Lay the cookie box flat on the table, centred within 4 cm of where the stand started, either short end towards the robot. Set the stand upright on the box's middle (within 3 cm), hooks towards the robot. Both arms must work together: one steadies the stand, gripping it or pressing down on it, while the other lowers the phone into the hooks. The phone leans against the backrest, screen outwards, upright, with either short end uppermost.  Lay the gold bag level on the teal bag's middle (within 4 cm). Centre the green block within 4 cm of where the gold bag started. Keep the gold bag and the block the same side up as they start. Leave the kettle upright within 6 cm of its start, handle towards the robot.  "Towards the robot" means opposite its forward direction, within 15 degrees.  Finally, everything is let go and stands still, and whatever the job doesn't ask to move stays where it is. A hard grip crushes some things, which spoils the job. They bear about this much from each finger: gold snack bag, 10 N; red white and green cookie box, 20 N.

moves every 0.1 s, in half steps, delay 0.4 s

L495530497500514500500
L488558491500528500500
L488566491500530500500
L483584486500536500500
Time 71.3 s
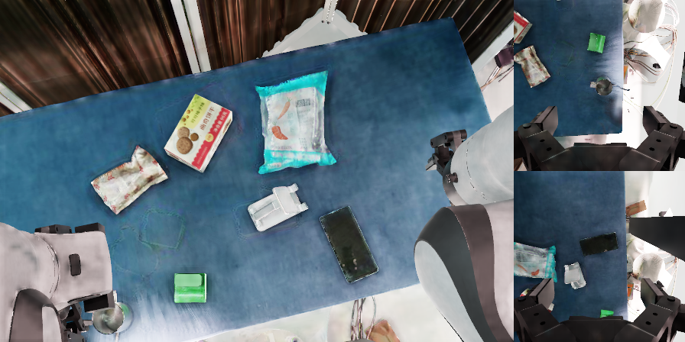C576 R561686286499600501516501401085e583602169 L441689259502600497519496402085e461602144

L481594485500542502500
L482580488500538502500
L483586486497540503500
L480590487497544503500
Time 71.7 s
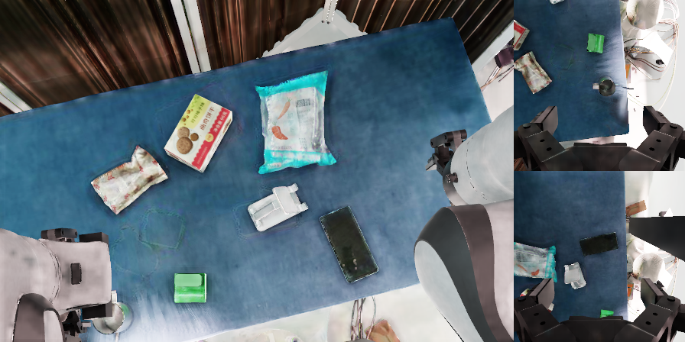C576 R561686286499600501516501401085e583602169 L440694258502600498509497400085e460602145

L484576490499538504500
L482584488498540501500
L480590487500542502500
L484578488500536502500
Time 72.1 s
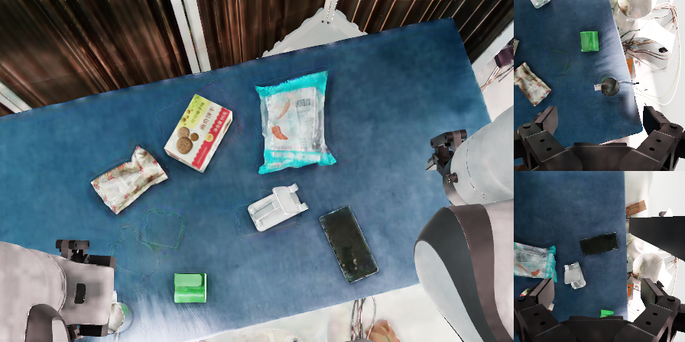C576 R561686286499600501516501401085e583602169 L438705256502600498490498400085e458601147

L483586486498540501500
L483590486497544503500
L486578488497538503500
L485586486498540501500
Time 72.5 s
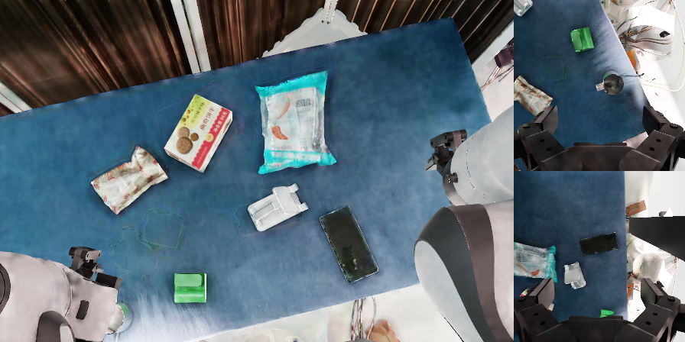C576 R561686286499600501516501401085e583602169 L435716255501600499472499404085e455599152

L483592486498544501500
L484580488498538501500
L483588484496538501500
L483592486495542503500
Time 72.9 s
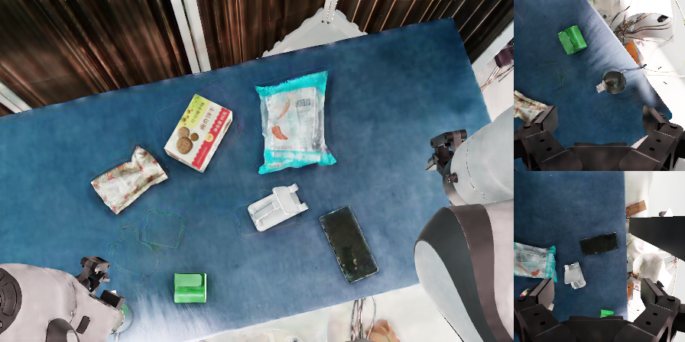C576 R561686286499600501516501401085e583602169 L433726253501600499457500410085e453596158

L484580488497538503500
L483588484497540503500
L483594484498546501500
L487578485498538501500
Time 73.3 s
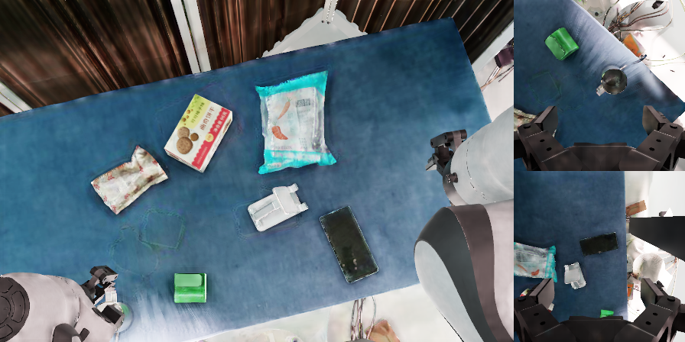C576 R561686286499600501516501401085e583602169 L431738252501600500439500421085e449594171

L485586484496540501500
L487592485495544503500
L484602488497552503500e480556668
L484614488497556503500e445572670
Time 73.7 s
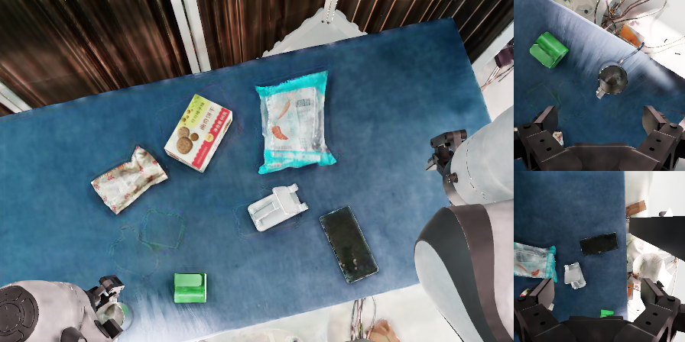C576 R561686286499600501516501401085e583602169 L429749250500600501424501435085e447595187

L482624488496552501500e411590666
L484624490494544499500
L489614495495534497500
L498588501497524497500
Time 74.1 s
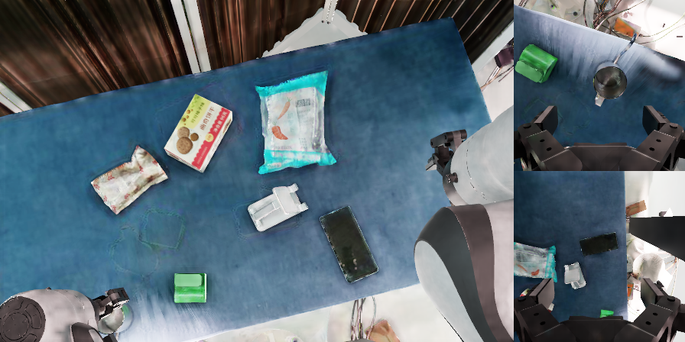C576 R561686286499600501516501401085e583602169 L427757249500600502414501449085e448597202

L504570507499522496500
L506556510501522496500
L504546507501520496500e481546545
L501540504500518498500e488540540
